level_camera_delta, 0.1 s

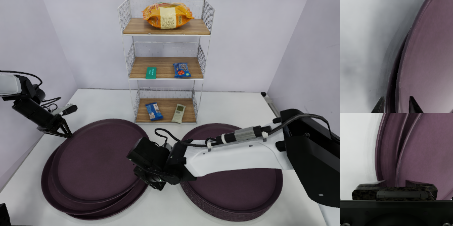R -78 541 304, -40 82 41, -77 -55 33, 33. L -402 524 456, 51 86 -1, 79 -47 -39, 29. Camera 589, 1 66 75, 100 -1 0

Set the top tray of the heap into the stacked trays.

R500500500500500500501 L501498500500500500500
